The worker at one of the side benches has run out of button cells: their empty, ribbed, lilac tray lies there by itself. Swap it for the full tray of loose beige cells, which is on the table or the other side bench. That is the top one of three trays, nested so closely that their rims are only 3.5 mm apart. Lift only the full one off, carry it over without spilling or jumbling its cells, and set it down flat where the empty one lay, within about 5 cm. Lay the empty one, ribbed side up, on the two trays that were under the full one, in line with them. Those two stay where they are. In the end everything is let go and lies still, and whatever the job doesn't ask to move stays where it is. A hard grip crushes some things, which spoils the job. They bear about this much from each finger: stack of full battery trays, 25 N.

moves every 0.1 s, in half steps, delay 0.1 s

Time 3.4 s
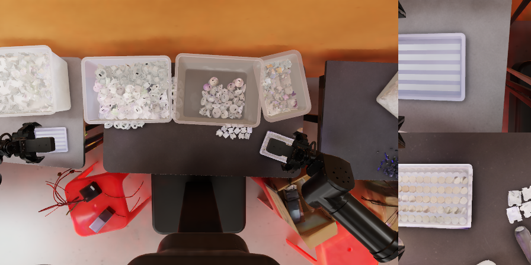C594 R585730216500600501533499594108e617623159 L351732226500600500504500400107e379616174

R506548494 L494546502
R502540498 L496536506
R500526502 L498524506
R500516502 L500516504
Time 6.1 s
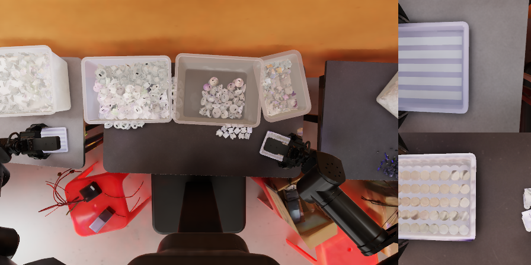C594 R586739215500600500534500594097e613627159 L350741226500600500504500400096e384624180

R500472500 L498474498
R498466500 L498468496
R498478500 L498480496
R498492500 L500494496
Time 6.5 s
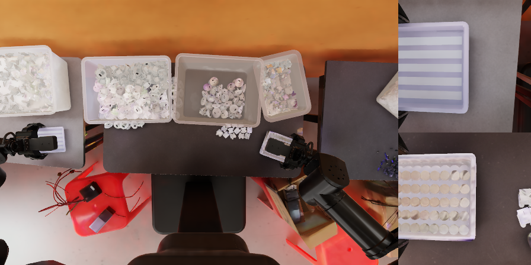C594 R586734216500600501534499594097e615625158 L350736226500600500504500400096e381621176

hold
hold
L496498498
L496498498
hold
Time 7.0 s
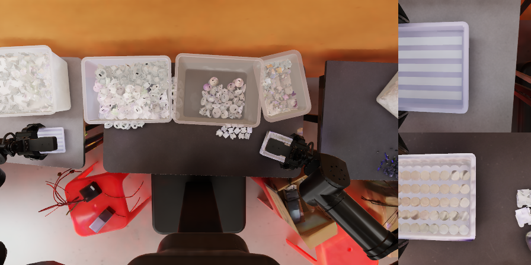C594 R586734216500600500534500594097e615625158 L350736226500600500504500400096e381620176

hold
hold
R486498497 L510494497
R472494494500498500500 L520490495
R437492488500494500500 L541482487
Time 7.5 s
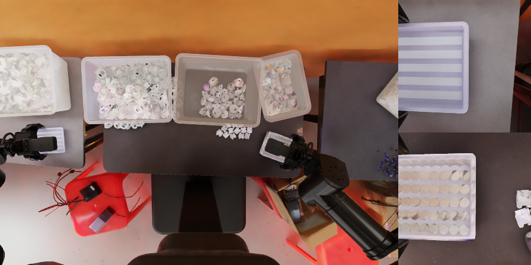C594 R584733215500600500534500594097e614627158 L352734226500600500505500400096e379617173

R413490485500494500500 L557474480
R389492483500492504500 L576472473
R385494483500490502500 L588476468
R381498482500490502500 L598484466
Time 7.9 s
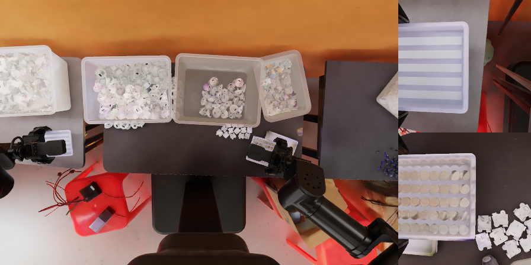C594 R565731211501600500530500595097e607633160 L365729222499600501505501400096e375609167

R377500482500490502500 L598490466
R381504482500492502500 L600496470
R383508481500492502500 L599500476
R397518483500492502500 L601502482
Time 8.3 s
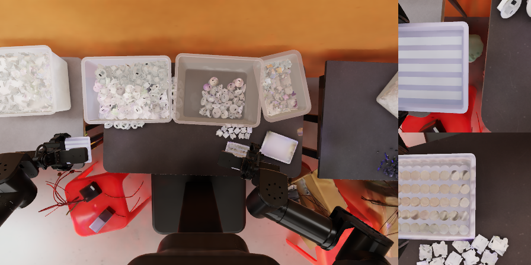C594 R542732206501600499525501597097e595643163 L384727217499600500504500400096e374606163

R407528486502492502500e421536493 L603504483
R449536493e441524480 L606502491
R477542489 L604500497
R500530498 L606500499
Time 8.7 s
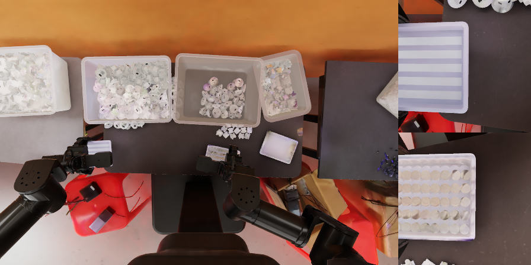C594 R529739205500600500521500598097e584648162 L403728214498600500504500400096e378613159

R498516498 L606502501
R498508500500498500514 L606502501
R498504500500498498512 L604500501
R500500500500500500509e489502485 L606500501
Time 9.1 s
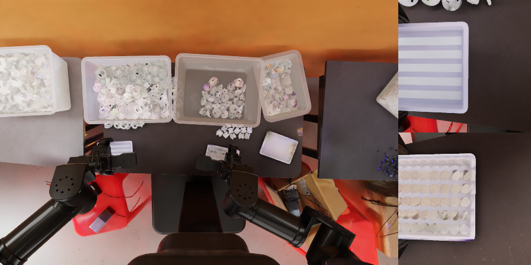C594 R529741204500600500521500598105e582649161 L423728213498600500504500400096e386624158

Re489500483 L606500501
R502490494 L606500501
R500476498 L604500501
R506446504 L604502499
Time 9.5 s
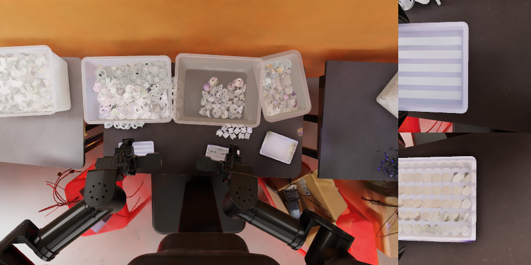C594 R529738204500600499522501598108e584648160 L443728213499600500504500400096e396635159

R514424505 L604502499
R549438507502496500500e549474481 L602502500
R583460507502492500500e566460462 L600504500
R610484495500494498500 L598514500
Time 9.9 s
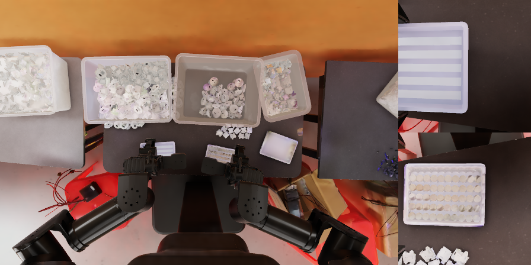C594 R539726205500600500519500598108e593643159 L463729212499600500504500400096e410645162

R610494497500494500500 L596522500500500498500
R612498499500494498500 L572534499
R614498501500494498500 L550546501
R614498501502494498500 L522544503
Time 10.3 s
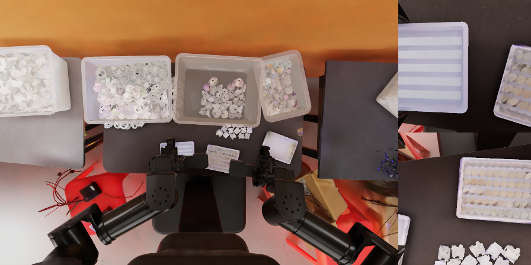C594 R560726204499600499514501599108e609630154 L478736212500600500504500400096e422651163

R616496501502494498500 L508534503
R608496499500494498500 L498522506
R604498501500492496500 L502512504
R578500499500494496500 L502504502500498500514
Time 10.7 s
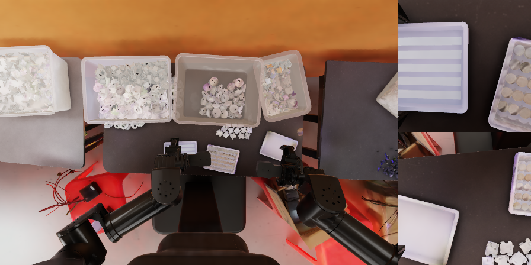C594 R581726205499600500510500600108e620617154 L478741212500600500504500400096e426652163

R554500497 L504500502500498500512
R524500496 L504500502502500500509
R512500499
hold
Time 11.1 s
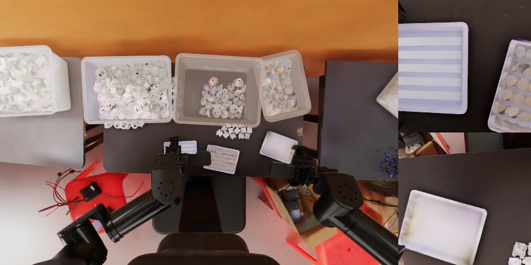C594 R588726204500600500509500600108e623612154 L478741212500600500505500400107e426652163

hold
hold
hold
hold
L500486500
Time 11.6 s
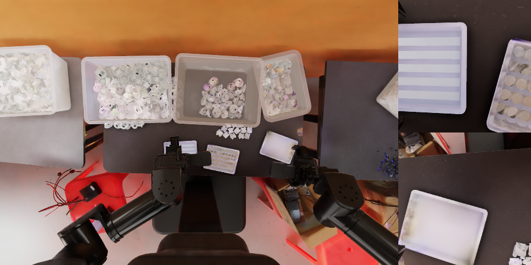C594 R588726204500600500509500600108e623612154 L479741212500600500505500400107e426652163

L500474500
L512452497500504500500
L524434498500508500500
L564454496500514498500
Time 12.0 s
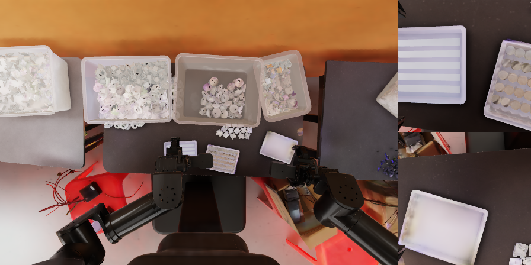C594 R588726204500600500509500600108e623612154 L481732211499600500502500400107e427652165

L594484492500518500500
L609500487500520500500
L606504489500520500500
L598504490500520500500
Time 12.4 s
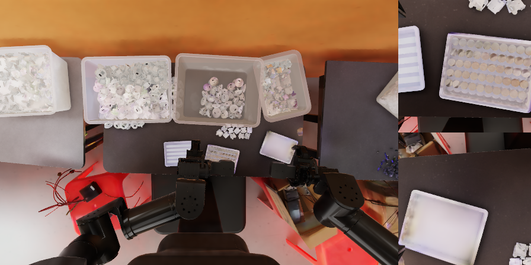C594 R588726204500600500508500600108e623612154 L502730209500600500489499401107e438654169

L592504492502518500500
L564504494500512500500e548500527
L540502497500508500500e530500526
L516500507
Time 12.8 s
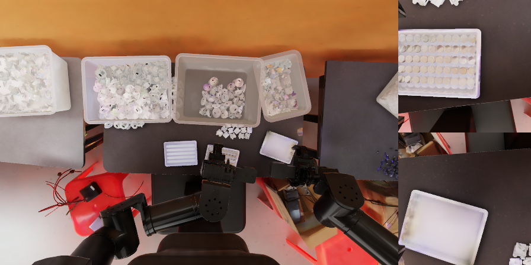C594 R588726204500600500508500600108e623612154 L516731207500600500479500402107e449655172

L506500502
hold
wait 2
L500516504
L504530504
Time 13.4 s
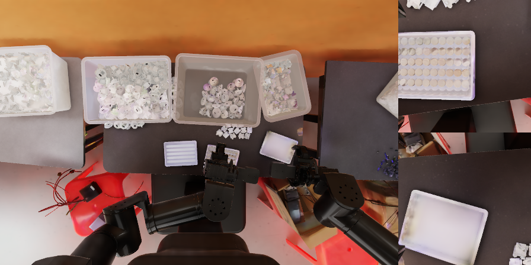C594 R588726204500600500508500600108e623612154 L517732207500600500478500402107e451654173

L504540502
L502544498
L498534496
L498522496e505500512
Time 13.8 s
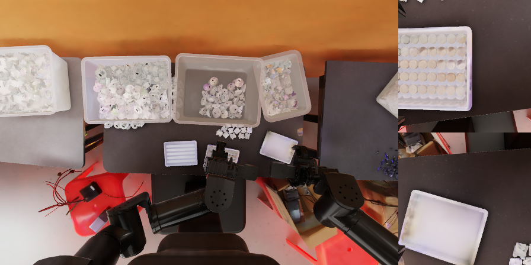C594 R588726204500600500508500600108e623612154 L518740207500600500479500402107e453654173

L500510498498498500495e501500514
L498500506502500502495
L498500502500500500490
L500500500500500500490
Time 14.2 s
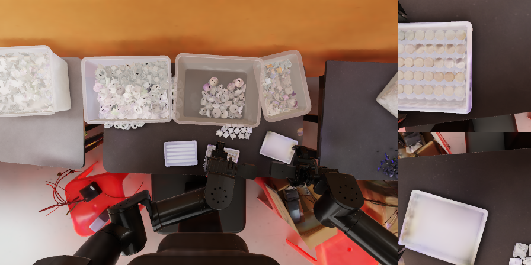C594 R588726204500600500508500600108e623612154 L518741207500600500479500402101e454654174

L500500502500500500490
L498500502500500500490
L498500502500500500490
L498502502500500500495
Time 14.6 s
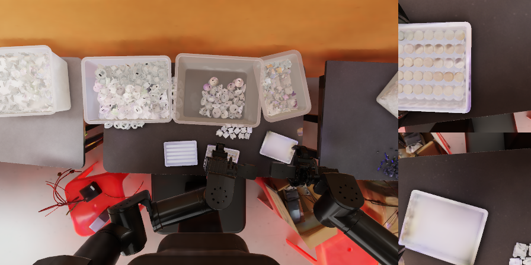C594 R588726204500600500508500600108e623612154 L518741207500600500479500402096e454654174

L498502502500500500495
L498502502500500500495
L498500500500500500505
L498492500
L498486500
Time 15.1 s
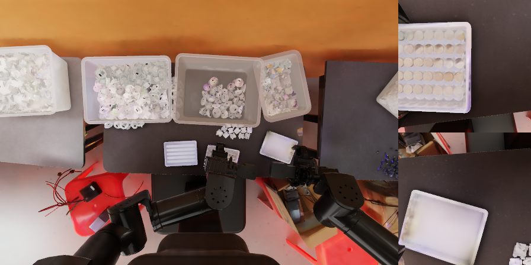C594 R588726204500600500508500600108e623612154 L517741207500600499479499402096e453654174

L500474502
L502466502
L502478502
L504494500
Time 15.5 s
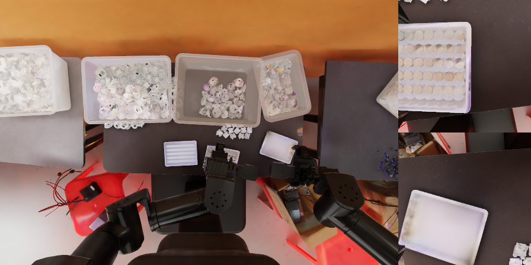C594 R588726204500600500508500600108e623612154 L518736208500600500479500402096e452654175

hold
Le499500510
Le499500510
L500498502
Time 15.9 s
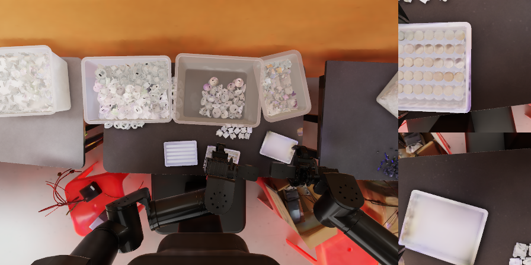C594 R588726204500600500508500600108e623612154 L518736208500600500479500402096e451654176

hold
L486492499
L474484500
L444474504502498500500
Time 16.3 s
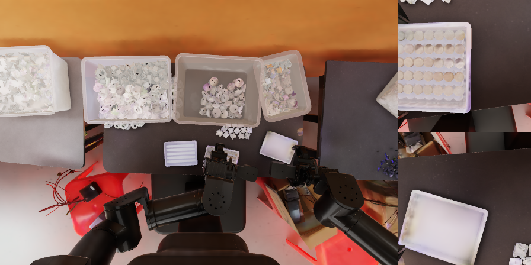C594 R588726204500600500508500600108e623612154 L513733208500600500479500402096e444654176

L424464505502496500500
L404470506500496500500
L398474506500496500500
R484502501 L390484507500494500500
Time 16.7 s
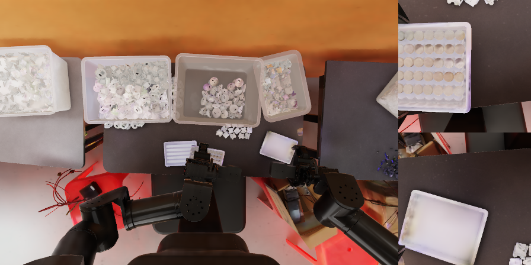C594 R588726204500600500508500600108e622613154 L496728209499600500482500402096e430653176

R470502502500498500500 L392490503
R434502506 L390496503500494500500
R411502512500496502500 L390498505500494500500e412460470
R387504513502494504500 L390498503498494500500
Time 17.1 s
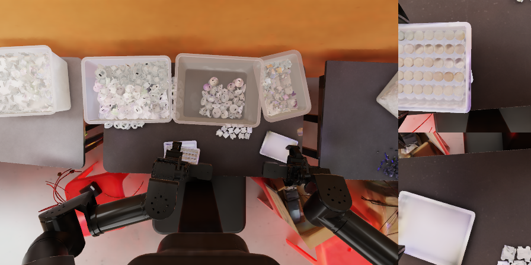C594 R577727204501600499507501600108e617620154 L473727210500600501485501401096e410646172

R383504517 L386498503498494500500
R377504514500496504500 L388498505500494500500
R381506514500494502500 L386498505500494500500
R383506515 L386498505500494500500
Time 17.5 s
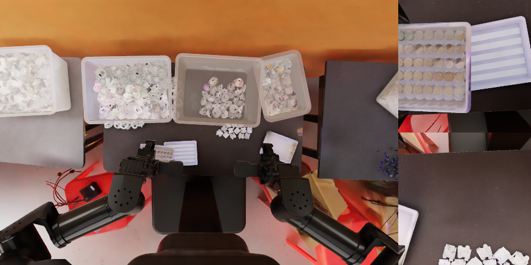C594 R555728207501600499504501600108e605634157 L450727211500600500488500401096e394634168

R381506514500496502500 L384498507500494502500
R383506513502494502500 L386498505500494502500
R383506513502494502500 L386498505500494502500
R385506513 L384500505500494502500
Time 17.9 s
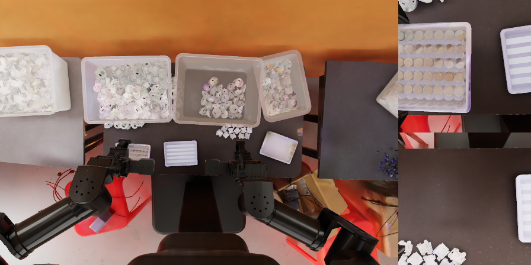C594 R531729209501600500500500600108e588646162 L428727213501600500492500400096e381620167

R385504515500496500500e401536522 L380500508500494502500
R385504513500494500500e399530522 L380500506498494502500
R384506511 L380500508498494502500
R393504513502496502500 L380500510500494504500
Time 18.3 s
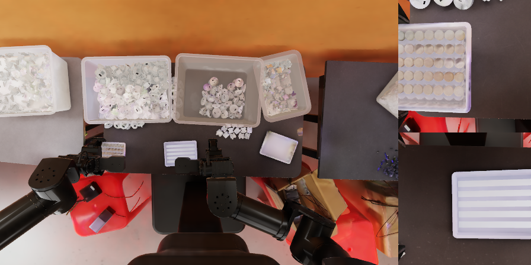C594 R507730211501600499498501600108e568653167 L405727214502600500495500400096e374606170

R399504512502494500500 L378500512500494504500
R426504509 L381502514498494502500
R450500507 L379502520500494502500
R480500505 L381502526500494502500
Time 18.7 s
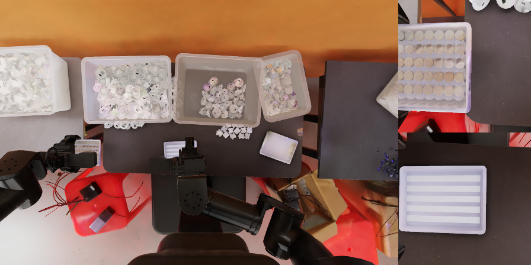C594 R491731212501600499495501600108e554654171 L382728217502600500498500400096e372600173

R494500504e501500518 L382502532500492504500e507524492
R500500504e507500520 L386508537502492504500e515550489
R500500506 L388514535502490502500
R500500504 L406532534502490500500
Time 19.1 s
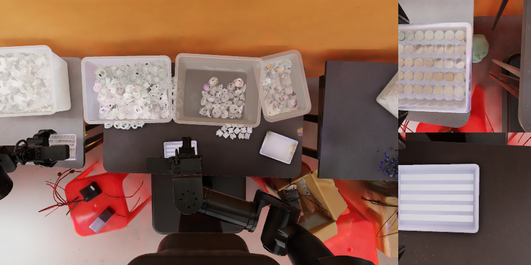C594 R490731212501600500495500600108e553654173 L359729222500600499500499400096e375607173

L424548533504492502500
L463550520504494500500
L487540517502494500500
L497526512
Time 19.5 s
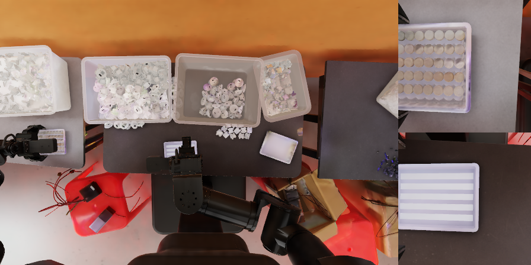C594 R490731212501600500495500600108e553654173 L349739225500600499503499400096e381620179

L501514510
L499504508502498500514
L500502506502500500512
L500500504502500500509
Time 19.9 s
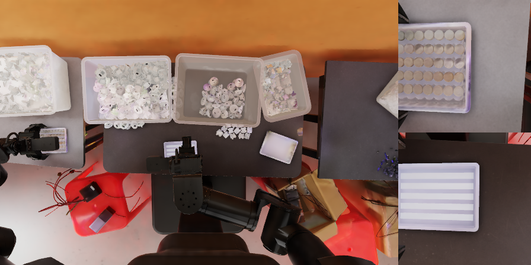C594 R490731213501600500495500600108e553654174 L349741226500600500503500400105e384623182

hold
hold
hold
hold
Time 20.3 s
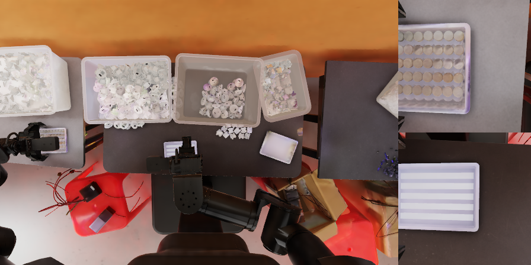C594 R490731213501600500495500600108e553654174 L349741226500600500503500400107e384623182

hold
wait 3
R496514498 L500488502
R492530499 L500478502
R494542494 L500454496
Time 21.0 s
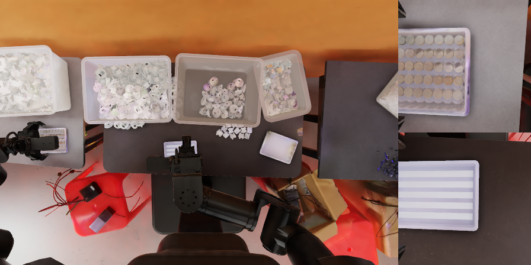C594 R489735213501600501495499600108e551654173 L349737227500600501504501400107e380618179

R496546494 L502434494
R500534494 L499440492
R500520496 L503458490
R498510500500502502495 L503480492
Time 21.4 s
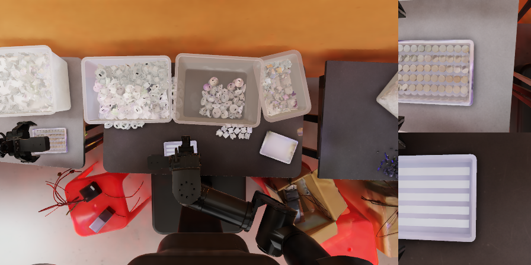C594 R489741212501600500495500600108e549654173 L349726226500600501504501400107e376610175

R498502502500500500495 L502494496
R498500498498500500490
R498500498500500500490
R500500500500500500490
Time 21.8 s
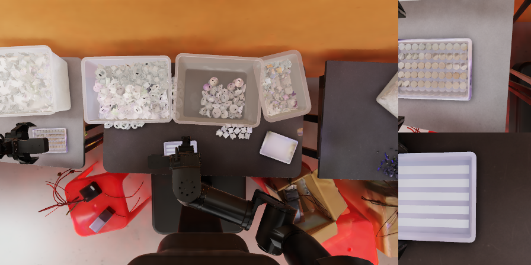C594 R489741212500600500496500600098e549654174 L350726226500600500504500400107e374608174

R498500498500500500490
R500500498500500500490
R500500498500500500495
R500500500500500500495
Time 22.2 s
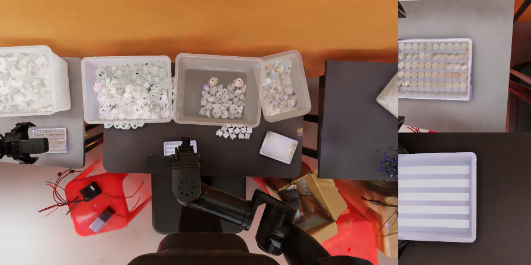C594 R489741212500600500496500600096e549654174 L349726226500600500504500400107e374608174

R500500500500500500495
R500500500500500500505
R500492500
R500484500
R498472504
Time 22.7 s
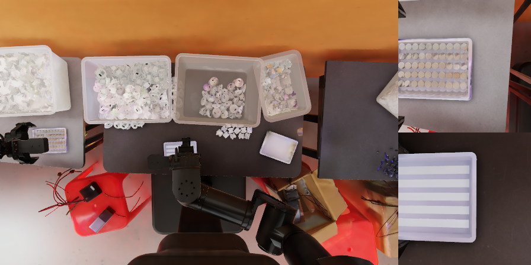C594 R489740212501600500496500600097e550654174 L349726226500600500504500400107e374608174

R498466504
R498478504
R498494504
hold
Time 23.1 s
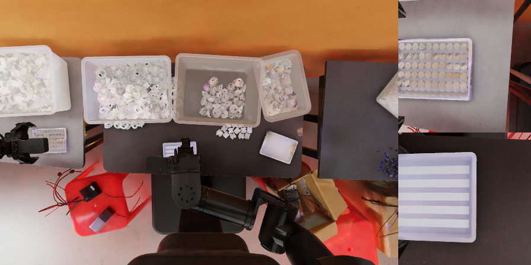C594 R489736212500600500496500600097e551654175 L349726226500600500504500400107e374608174

R500498504e505500510
R500498504e505500510
R500498506
hold
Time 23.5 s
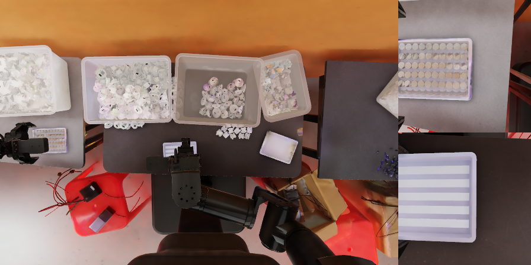C594 R489736212501600500496500600097e552654176 L349726226500600500504500400107e374608174

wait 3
R512492499
R526486500498504500500
R554476501498508500500
R576468501500508500500
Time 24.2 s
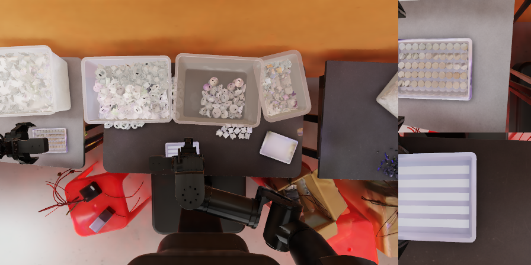C594 R495733212500600499499501600097e558654175 L349726226500600500504500400107e374608174

R596472500500510498500
R604478495498512498500
R610486497498512498500e583484453
R612492497498512500500e579478443
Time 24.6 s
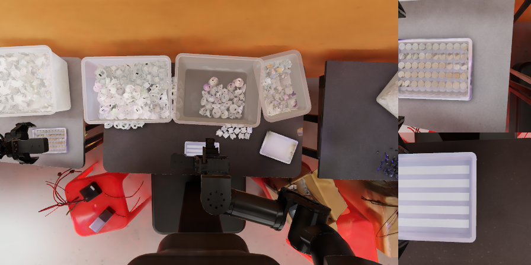C594 R515728213501600499506501600097e575651172 L349726226500600500504500400107e374608174

R616500491498514500500
R616500495498514498500
R612502495498512498500
R612504499498512498500
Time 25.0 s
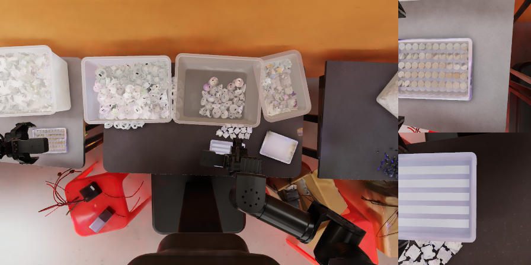C594 R541728212501600498516502599097e592644162 L349726226500600500504500400107e374608174

R614506497498512498500
R614508501498512498500e552458463
R614512499498512498500
R616514501498514498500
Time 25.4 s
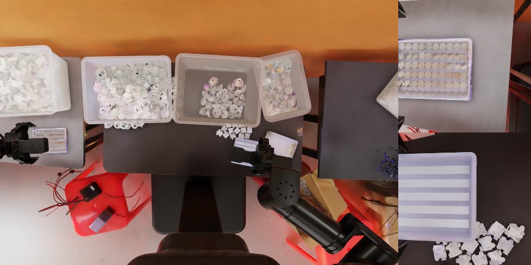C594 R561730212501600497523503597097e602637157 L349726226500600500504500400107e374608174

R616514501498514496500
R616516501498512496500
R600514500498510498500
R590512500498510496500
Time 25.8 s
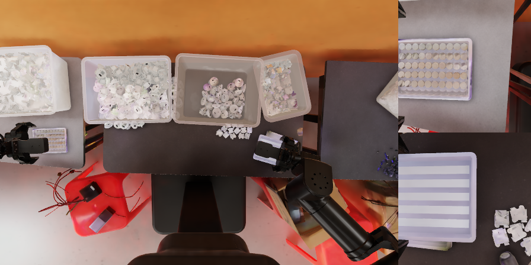C594 R582733213501600495531504595097e609630154 L349726226500600500504500400107e374608174

R562508498498508498500
R542506497
R520504497
R508502497
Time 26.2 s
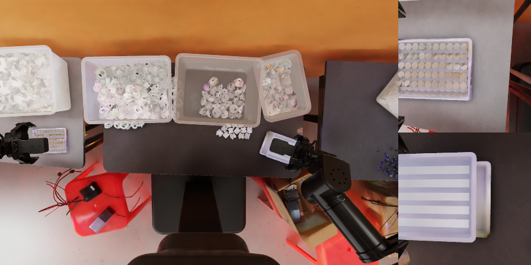C594 R591734214502600495534504594097e612628153 L349726226500600500504500400107e374608174

hold
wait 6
R490502501
R480504503
R474510508
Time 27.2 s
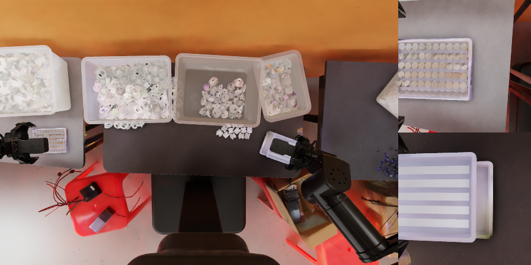C594 R589735213502600494534505594097e610629154 L349726226500600500504500400107e374608174

R476514508
R486514505
R496514504
R500512504
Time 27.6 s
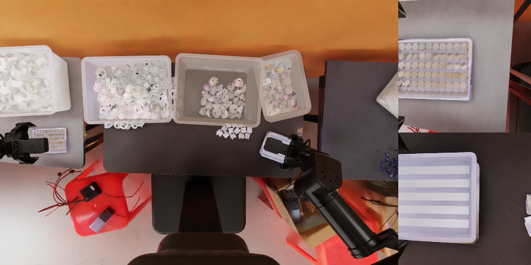C594 R587737214502600494534505594097e609631155 L349726226500600500504500400107e374608174

R500508504
R500504504
R500502506
R499500508
